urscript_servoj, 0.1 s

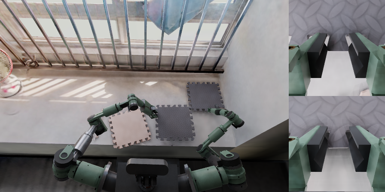R joints 125 -94 -32 -103 -3 102 -41, 561 -533 47, 53 0 -85, 0 -100 0, 24. L joints 26 92 -40 -74 -62 76 16, 485 -57 86, 2 -53 -85, -100 -4 0, 25. Camera -107 -1 1380, 51 3 -86, 4 -100 -1
servoj([2.1806, -1.6468, -0.5629, -1.8033, -0.0488, 1.7726, -0.7116]) # right
rq_move(174) # right
servoj([0.4549, 1.6027, -0.7066, -1.2963, -1.0789, 1.3227, 0.2808]) # left
rq_move(171) # left

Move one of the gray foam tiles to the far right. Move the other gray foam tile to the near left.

rq_move(255) # right
servoj([0.4915, 1.6302, -0.6276, -1.2435, -1.0671, 1.2419, 0.3117]) # left
rq_move(255) # left
